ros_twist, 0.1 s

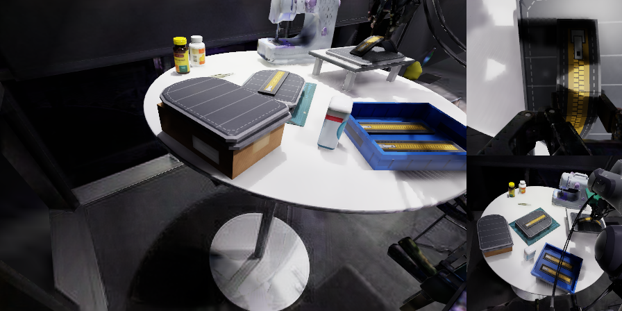R 680 -271 144, -3 -2 -100, 99 -16 -2, 43. Camera 289 508 273, 64 -44 -63, -54 -84 4

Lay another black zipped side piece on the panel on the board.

twist: {linear: {x: 0.001, y: 0.000, z: -0.039}, angular: {x: 0.00, y: 0.00, z: 0.00}}
gripper: {position: 0.003}
